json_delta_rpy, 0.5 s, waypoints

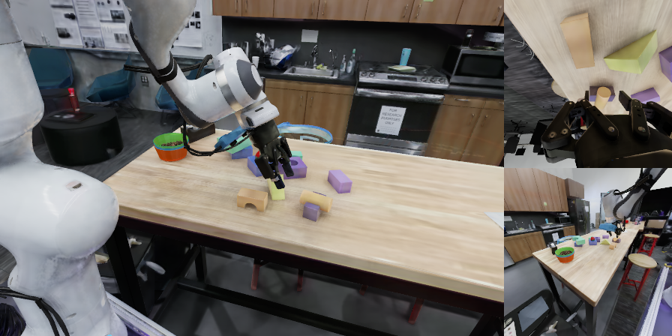R 473 -197 82, 1 -49 -87, 100 -1 2, 64. Camera -141 -401 478, 78 38 -49, 45 -89 2

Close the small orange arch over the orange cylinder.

{"arm": {"position": {"x": -42.2, "y": 73.3, "z": 5.9}, "rotation": {"roll": 29.5, "pitch": 0.7, "yaw": 10.5}, "grip": 0.72}}
